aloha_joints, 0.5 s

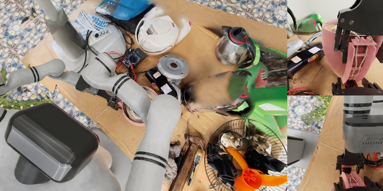R joints 91 114 -137 -64 -106 -86 157, 262 40 153, 1 -4 -100, 97 25 0, 59. L joints -9 -103 125 64 67 45 -72, 268 39 59, 21 -81 -54, -97 -25 -1, 59. Camera 158 -155 960, 20 14 -97, 57 -83 0
[-0.159, -1.805, 2.188, 1.109, 1.174, 0.783, -1.265, 0.92, 1.588, 1.998, -2.383, -1.112, -1.848, -1.503, 2.744, 0.92]

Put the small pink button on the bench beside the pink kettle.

[-0.114, -1.733, 2.179, 1.193, 1.162, 0.815, -1.287, 0.92, 1.649, 1.934, -2.373, -1.159, -1.769, -1.527, 2.781, 0.94]
